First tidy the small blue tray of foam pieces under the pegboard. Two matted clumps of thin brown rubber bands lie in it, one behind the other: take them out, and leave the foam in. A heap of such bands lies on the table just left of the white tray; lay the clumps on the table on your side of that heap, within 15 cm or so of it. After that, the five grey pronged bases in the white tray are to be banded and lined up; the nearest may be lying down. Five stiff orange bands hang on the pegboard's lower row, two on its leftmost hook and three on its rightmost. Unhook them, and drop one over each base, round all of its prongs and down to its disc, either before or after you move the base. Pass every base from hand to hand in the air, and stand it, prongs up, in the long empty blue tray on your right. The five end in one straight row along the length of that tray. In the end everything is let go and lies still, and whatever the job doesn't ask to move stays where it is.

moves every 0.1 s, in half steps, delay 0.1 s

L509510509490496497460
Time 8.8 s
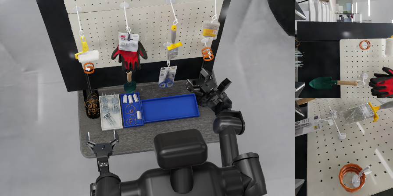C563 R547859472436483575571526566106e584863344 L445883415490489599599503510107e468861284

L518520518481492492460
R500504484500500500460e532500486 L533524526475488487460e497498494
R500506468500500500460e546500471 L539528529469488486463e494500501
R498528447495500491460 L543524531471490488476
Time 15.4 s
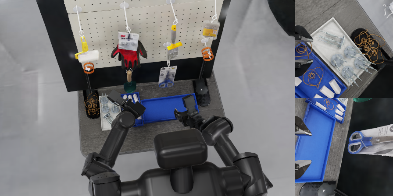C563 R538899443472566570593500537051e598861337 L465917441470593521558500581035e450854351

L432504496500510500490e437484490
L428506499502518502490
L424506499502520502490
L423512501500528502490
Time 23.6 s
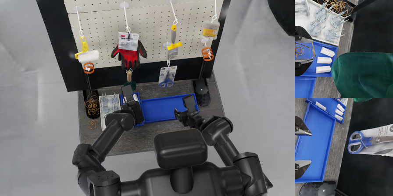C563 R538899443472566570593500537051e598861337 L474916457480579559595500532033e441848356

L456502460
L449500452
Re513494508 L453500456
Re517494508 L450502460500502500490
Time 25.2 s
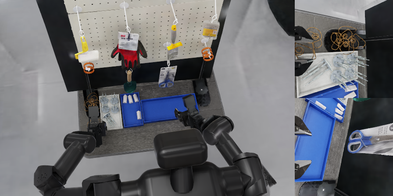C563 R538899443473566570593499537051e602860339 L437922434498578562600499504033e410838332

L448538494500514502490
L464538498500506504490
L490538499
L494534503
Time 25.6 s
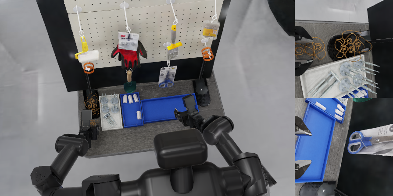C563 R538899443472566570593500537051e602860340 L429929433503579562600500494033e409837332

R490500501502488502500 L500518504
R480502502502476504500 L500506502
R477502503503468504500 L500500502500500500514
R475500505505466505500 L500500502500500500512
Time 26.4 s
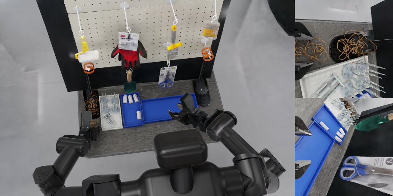C563 R528899443443560556572504569051e612853348 L428932433503579561600500494044e410838333

R475502507505464505500 L503446508502508498500
R475502507503464504500 L506432517504516498500
R473500507503464504500 L510438531506524499500
R473498509505464505500 L515454540508532499500
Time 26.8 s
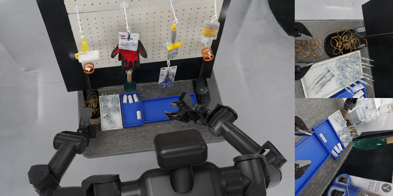C563 R522900443428556540551505586051e613850356 L430923435510578562599499486044e407834332

R473500507505464505500 L517466542506534499500
R471500507505464505500 L513470542506534499500
R469500506503464504500 L517468544506534499500
R469498508503466504500 L517470542506530499500
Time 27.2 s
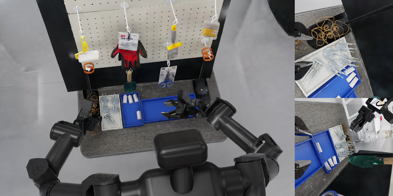C563 R516900443417552521526503596051e610847363 L434916442527575560592498461044e406831337

R479496508504480502500 L511480529506518499500
R481498506504484502500 L507484523504516498500
R482500500502480504500 L508488519502518500500
R482500502502482504500 L509482525504516500500
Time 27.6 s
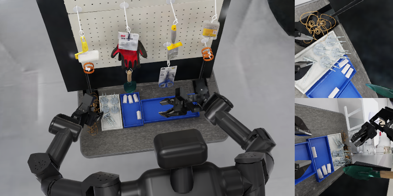C563 R512900443414550508510502599051e604846369 L437912448537573557585499447044e408830342

R483498504502486502500 L508486521504514498500
R488500503500490500500 L503492512502508500500
R490498503502490500500 L501494510502506500500
R488498501502490502500 L505494511502508500500e509506507
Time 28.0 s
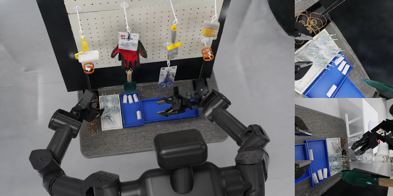C563 R510900444413549500501501600051e599845373 L439910451542572555580499440044e410830345

R488500501502488502500 L506492513502510500500
R486500498502488502500 L506490513502510498500
R488498501500492502500 L503492512502506498500
R492498499 L499496506
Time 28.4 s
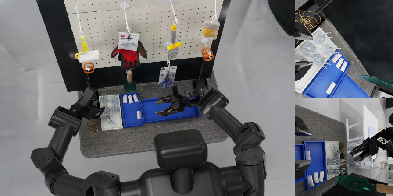C563 R508900444412547494493500600051e595844376 L440908453546571553576500435044e411830347

hold
hold
hold
L507512509
L516524518
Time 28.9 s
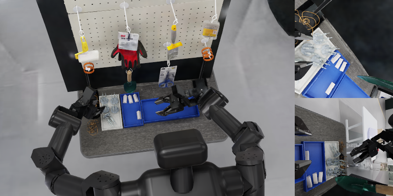C563 R508900444412547493492500600051e594844377 L440908454546571553576500434044e412831349

L525534525
L525536527
L521532525
L518526520
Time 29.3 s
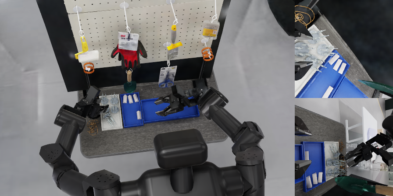C563 R508900444412547493492500600051e594844377 L444915459547571553575500434044e419834354

L509514511500500500460
L502504504500500500460
L498500502500500500468
L500500500500500500474
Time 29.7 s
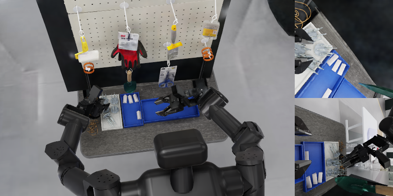C563 R508900444412547493492500600051e594844377 L446917461547571553575500434027e423835357

L500500500500500500474
L500500500500500500474
L500486498
L500470498
L498442496
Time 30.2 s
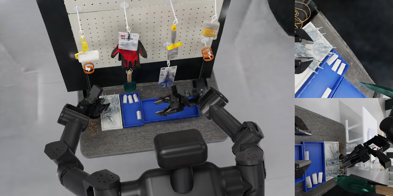C563 R508900444412547493492500600051e594844377 L446916460547571553575499434027e421834356

L500422496
L519416474502510500490
L536424452502518500490
L545448445502520500490
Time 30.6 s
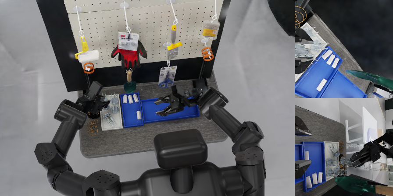C563 R508900444412547493492500600051e594844377 L449902456549571551572500431027e413829351

L547470445500520500490
L547482447498520500490
L553486460498520500490
L562490471500520500490e506510499
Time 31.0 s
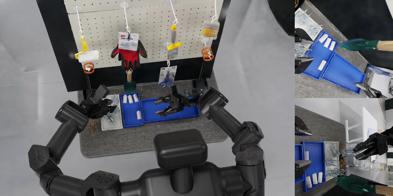C563 R508900444412547493492500600051e594844377 L458895446556571544562500422027e407826346

L567490478500520500490e512514503
L574494487500518498490
L575498495500518498490
L573500497500518500490
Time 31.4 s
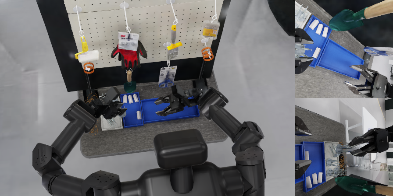C563 R508900444412547493492500600051e594844377 L472894443561571536551500414027e410828347

L570502502500516500490
L570504506500516500490
L568504506500516500490
L542502503500510500490
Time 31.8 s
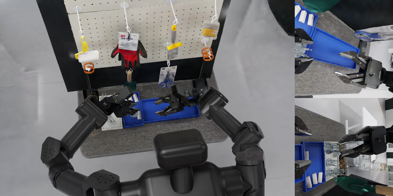C563 R508900444412547493492500600051e594844377 L486895443565571528540500408027e415830353

L532500504500508500490
L530502504500508500490
L536500504500508500490
L528502503
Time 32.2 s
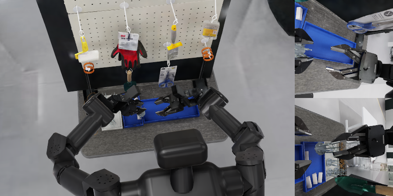C563 R508900444412547493492500600051e594844377 L493895443566571524534500406027e420831357

L522502503500504500490
L514502502
L512502501500504500490
L514500502
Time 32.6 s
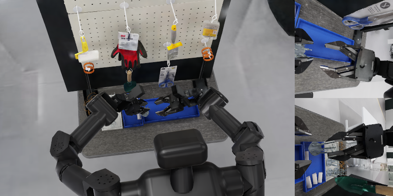C563 R508900444412547493492500600051e594844377 L497896443567571522531500405027e422831359

L516500502500504500490
L514500502
L510502501
L506502501
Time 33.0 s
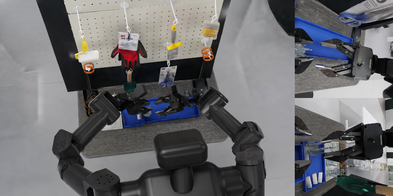C563 R508900444412547493492500600051e594844377 L500896444568571521529500404027e424832361

L500502502
hold
hold
hold
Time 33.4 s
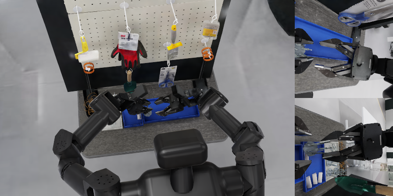C563 R508900444412547493492500600051e593844377 L501896444568571521529500404027e424832361

hold
R486508500503500504500
R470514498505500511500
R456520497503500510500
R452522496501500508500
R456518499
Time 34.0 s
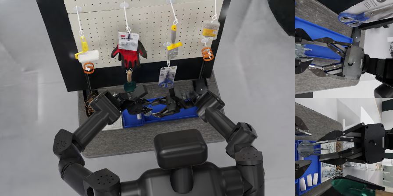C563 R502903443409542493491497600051e587845377 L501896444567571521529500404027e424832361

R462516499
R480506502500502500460
R492500501500502500460
R502500502500500500461
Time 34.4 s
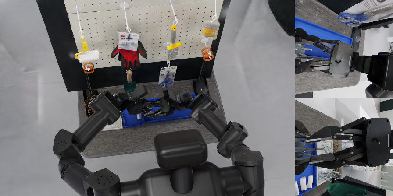C563 R496905443409541494492497600035e579844378 L501896444568571521529500404027e424832361

R502504500500500500472
R502504500500500498472
R502502500498502498472
L500498500500502500519
